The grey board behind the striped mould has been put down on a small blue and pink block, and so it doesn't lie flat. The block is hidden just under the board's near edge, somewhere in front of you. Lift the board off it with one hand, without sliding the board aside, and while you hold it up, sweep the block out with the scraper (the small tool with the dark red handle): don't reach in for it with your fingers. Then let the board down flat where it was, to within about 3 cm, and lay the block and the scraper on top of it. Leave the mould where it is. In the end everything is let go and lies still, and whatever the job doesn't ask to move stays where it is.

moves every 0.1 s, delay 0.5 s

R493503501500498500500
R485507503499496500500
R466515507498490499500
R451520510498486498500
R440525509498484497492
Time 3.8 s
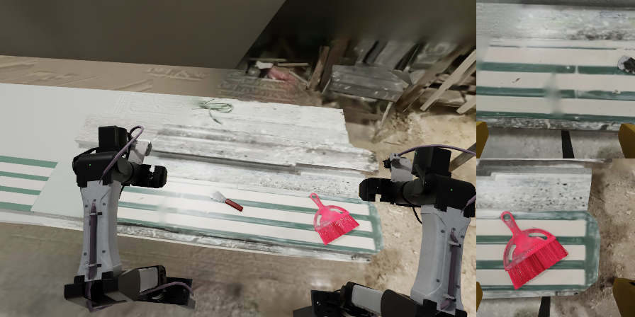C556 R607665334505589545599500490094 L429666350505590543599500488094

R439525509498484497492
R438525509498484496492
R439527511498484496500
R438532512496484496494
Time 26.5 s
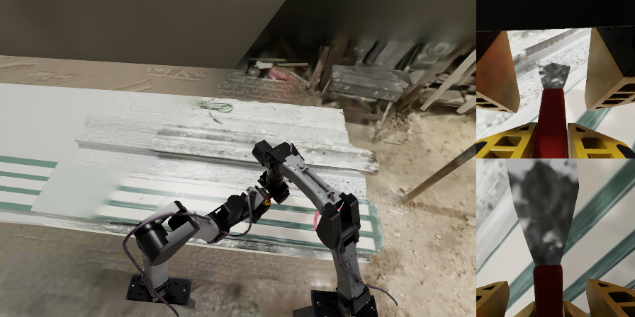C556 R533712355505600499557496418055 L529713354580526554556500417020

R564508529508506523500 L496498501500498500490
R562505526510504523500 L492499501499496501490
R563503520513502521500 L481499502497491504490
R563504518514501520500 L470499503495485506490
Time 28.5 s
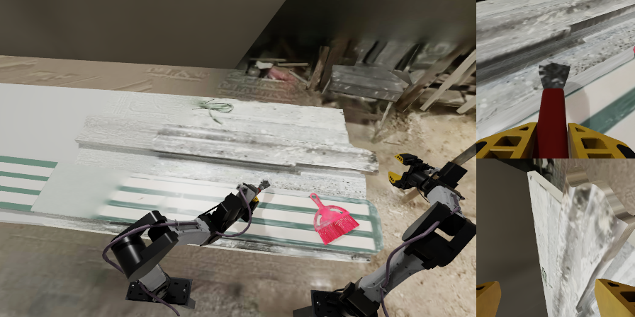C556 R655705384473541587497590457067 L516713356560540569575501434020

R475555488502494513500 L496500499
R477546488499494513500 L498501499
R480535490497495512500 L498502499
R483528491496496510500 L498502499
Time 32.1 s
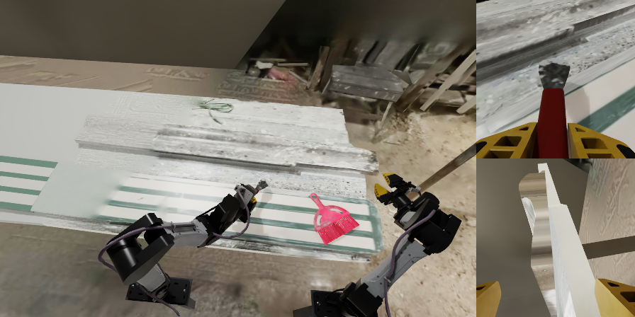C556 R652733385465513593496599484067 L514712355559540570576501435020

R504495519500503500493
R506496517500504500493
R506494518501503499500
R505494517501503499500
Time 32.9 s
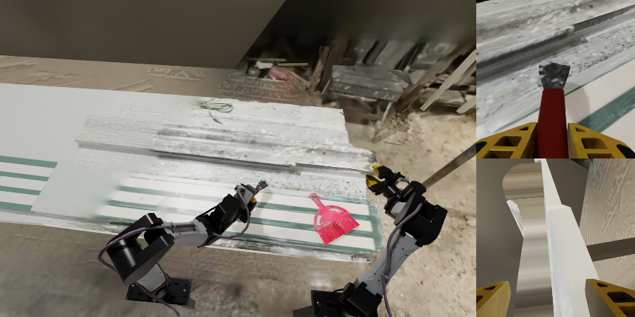C556 R647734396464513592496599484053 L514712355559540570576501435020

R507494511501503500460
R507494509501503499460
R507494508501503499468
R507495508501503499482
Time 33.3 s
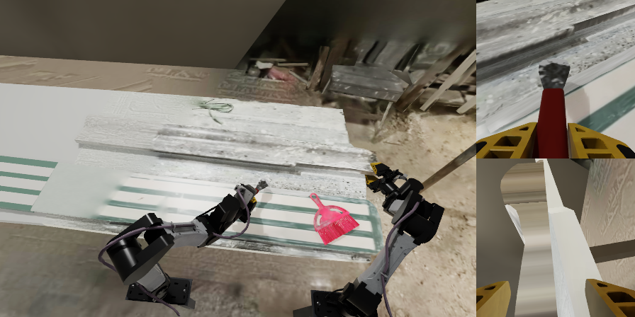C556 R646734399464513592496599484053 L514712355559540570576501435020

R507495508500503500483
R507495508500503501483
R507495508500503501490
R507495508500503501490
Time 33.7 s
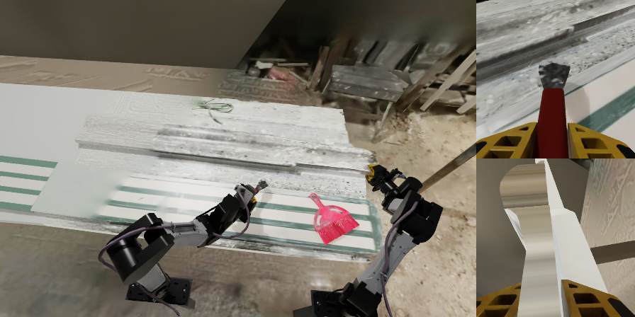C556 R646734401464514592497599484018 L514712355559540570576501435020

R507495508500503501490
R507495508500503501490
R507495508500503501490
R506495507500503501490
R507495507500503501490
R507495507500503501490
R507495507500503501490
R507492508499503502490
R507489508499503502490
R508482507497504504490
R508475506495505506490
R509465507493505507490
R510456507492506509490
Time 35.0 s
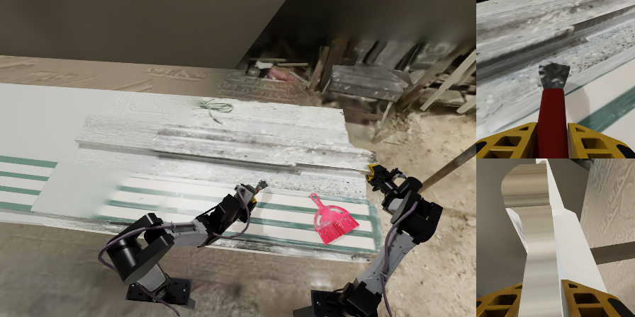C556 R646733401464513592498599485018 L514712355559540570576501435020

R511447508492507509490
R511442508491508510490
R511438508490508510490
R511437509490509510490
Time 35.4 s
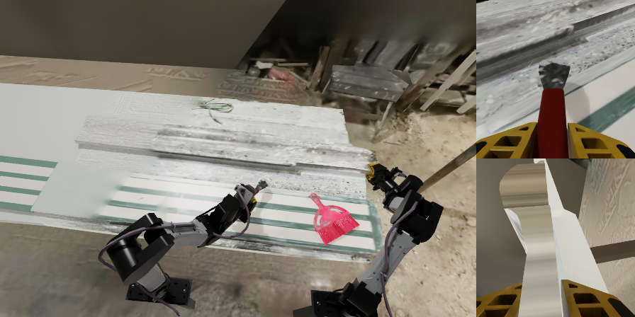C556 R646733401463516592497598481018 L514712355559540570576501435020

R511438509490509510490
R511438509489510510490
R510439509489510509490
R510439508490511509490
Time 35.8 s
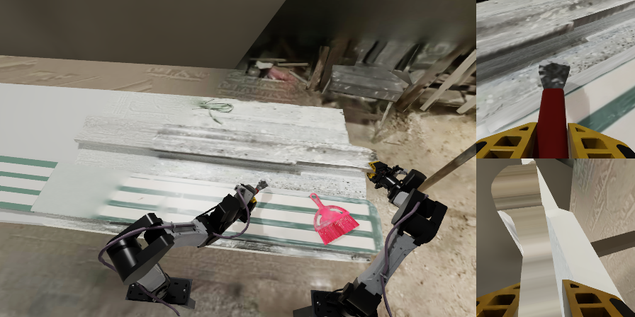C556 R646731402463526589496596471019 L514712355559540570576501435020

R510443507493511508490
R510446506494511508490
R510448505497511508490
R509450505498511508490
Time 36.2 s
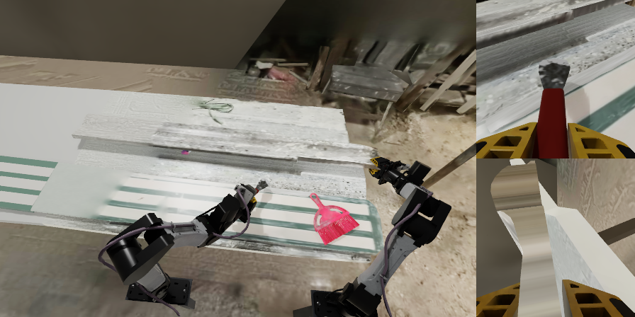C556 R646727403462537585494591458020 L514712355559540570576501435020

R509451504499511508490
R509451504499511508490
R509451504499511508490
R509451504499511508490
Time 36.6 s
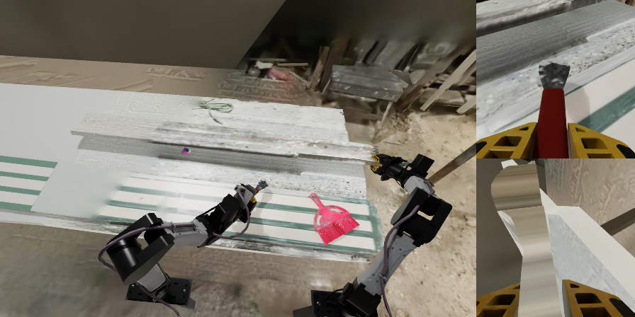C556 R647724404462544582494587451020 L514712355559540570576501435020

R509451504499511508490
R509451504499511508490
R509453504500511508490
R509454504500510508490
R508456503501510508490
R508456503501510507490
R508458502501509507490
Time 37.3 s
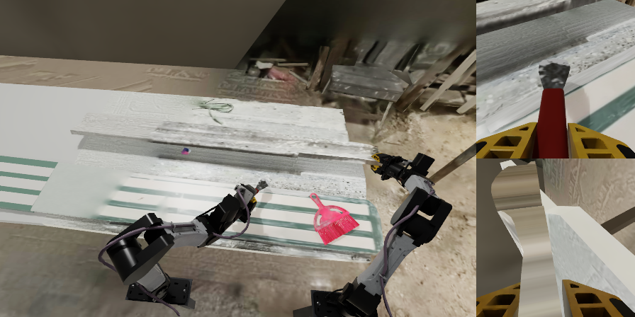C556 R647723404462544581494586450020 L514712355559540570576501435020

R508458502501509507490
R508458502501509507490 L492501503500498500490
R508458502501509507490 L484501505500496500490
R508457502501509507490 L464502512500491500490
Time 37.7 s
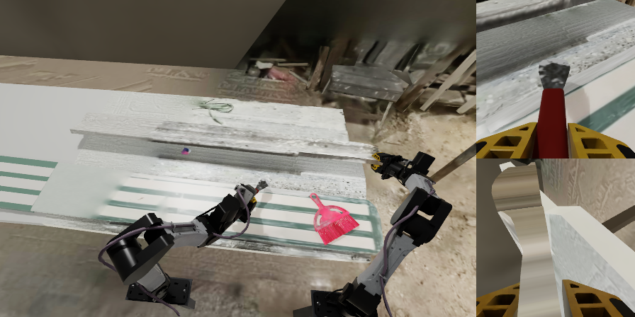C556 R647723404463546581492585448020 L514712355559540570576501435020

R508457502501509507490 L445501520500486499490
R508457503502509507490 L431502525500482499490
R508457503502509507490 L429502526501481499490
R508458502501509507490 L429502525501482499490
R508458502501509507490 L429503524500483499490
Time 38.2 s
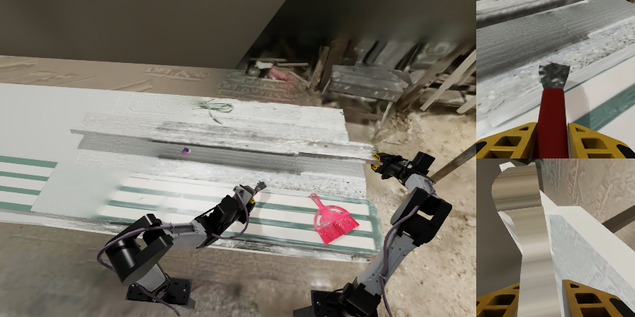C556 R647723404463546581492585448020 L511713355558541570577501436020

R508458502501509507490 L429503523500484499490
R508457502501509507490 L432503523500485500490
R508457502501509507490 L434503523500484500490
R507458503502509507490 L434504523500483500490
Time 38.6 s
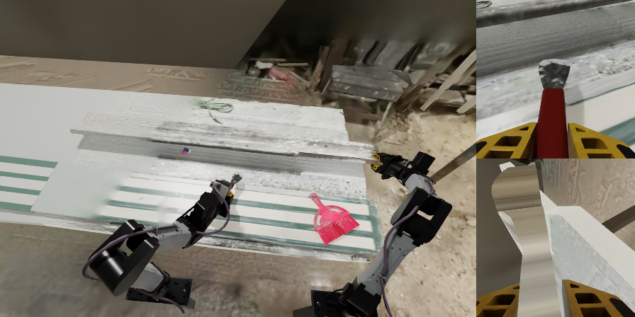C556 R647723404463546581492585448020 L491714362544541580587502451020

R505460502502508507490 L445506528499487500490
R505460502502507507490 L456509535498492501490
R504461502502507506490 L476505546498498501490
R504461502503506506490 L489498555
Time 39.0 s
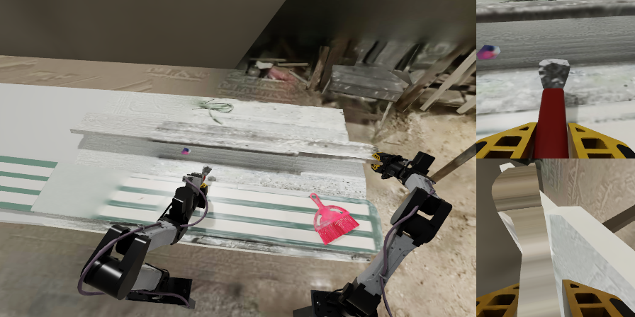C556 R647722405463546581492585448019 L461715371520541589597501478020

R504461502503506506490 L500497558500504500490
R504461502503506506490 L503502557498504500490
R504461502503506506490 L505504551495504500490
R504461502503506506490 L504504547493503500490
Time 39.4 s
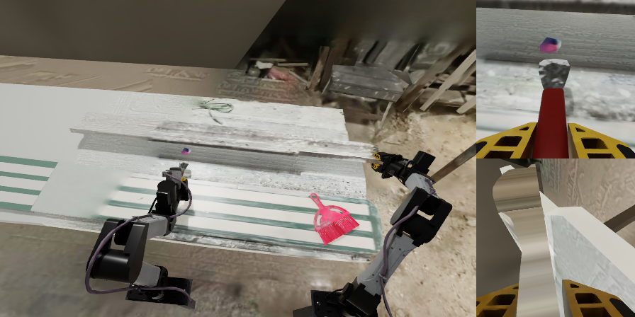C556 R647722405464546581490584447019 L441719379503544590600501497020

R504462502502506506490 L502504538490502500490
R503463502503506506490 L501504532488502500490
R504465501503505506490 L501504525487502500490
R503466501504504507490 L500504523488502500490
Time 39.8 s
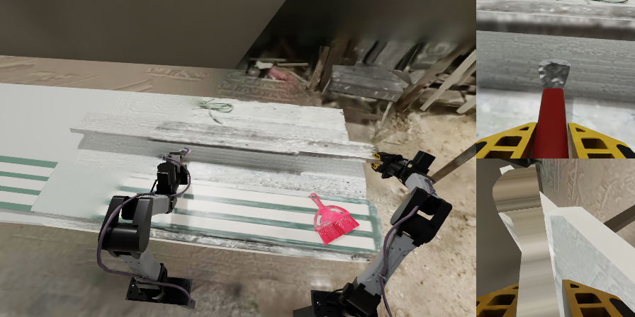C556 R647722405464547581490584447019 L440719396503546589600501496020

R503467501504503507490 L500506518491502500490
R503467501504503507490 L500508514493502500490
R503467501505503507490 L499507507494502500490
R503467501505503507490 L499506501494502499490
